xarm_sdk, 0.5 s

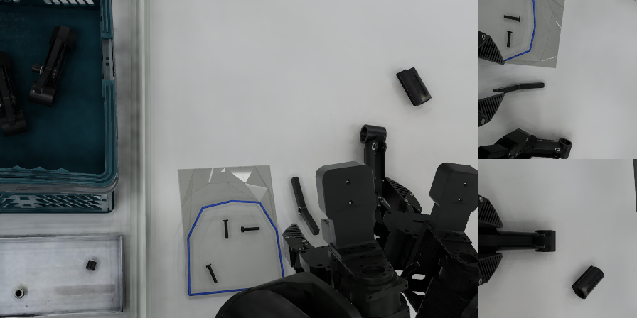R 486 -229 22, 68 -8 -73, -12 -99 0, 30. L 407 -91 105, 47 -13 -87, 11 -97 20, 32. Camera 295 193 846, 26 -25 -93, -6 -97 24
right.set_servo_cartesian([485.8, -229.1, 22.4, -179.8, -42.9, -7.2])
right.set_gripper_position(239)
left.set_servo_cartesian([407.3, -90.6, 105.4, 167.3, -26.4, 11.9])
left.set_gripper_position(254)

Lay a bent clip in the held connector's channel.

right.set_servo_cartesian([480.2, -219.5, 82.2, -180.4, -42.5, 8.8])
right.set_gripper_position(0)
left.set_servo_cartesian([401.4, -107.4, 115.7, 167.2, -26.5, 11.9])
left.set_gripper_position(245)
